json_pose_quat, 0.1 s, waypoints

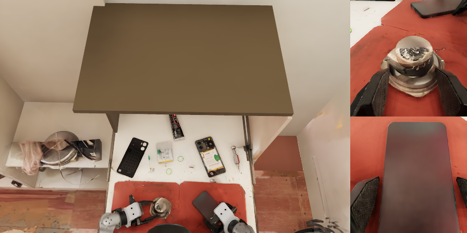R 197 -150 14, 54 51 -67, 68 -73 -1, 82. L 201 71 28, 33 -87 -38, -93 -36 0, 47. Camera 19 -3 1126, 46 0 -89, 1 -100 1
{"right": {"position": [0.197, -0.150, 0.014], "rotation": [0.151, -0.850, -0.334, -0.377], "gripper": 0.082}, "left": {"position": [0.201, 0.071, 0.028], "rotation": [0.317, 0.683, -0.470, 0.460], "gripper": 0.047}}

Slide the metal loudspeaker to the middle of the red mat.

{"right": {"position": [0.198, -0.150, 0.014], "rotation": [0.153, -0.853, -0.329, -0.375]}, "left": {"position": [0.199, 0.059, 0.026], "rotation": [0.325, 0.679, -0.477, 0.454], "gripper": 0.046}}
